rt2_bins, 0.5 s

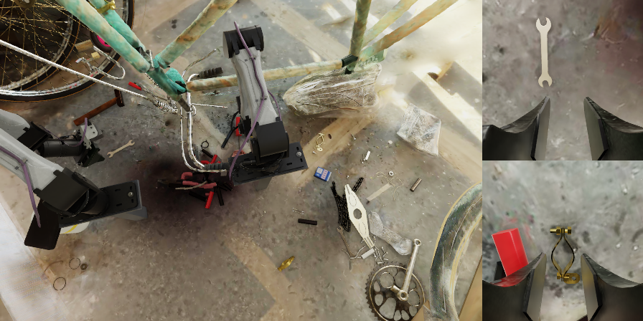R 241 -259 26, 51 -24 -82, -43 -90 0, 39. L 234 316 106, 18 -56 -81, -94 -33 2, 39. Camera -179 -111 988, 29 -7 -96, -24 -97 0

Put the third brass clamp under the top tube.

0 127 128 130 128 128 128 137 128 128 128 128 128 128 140
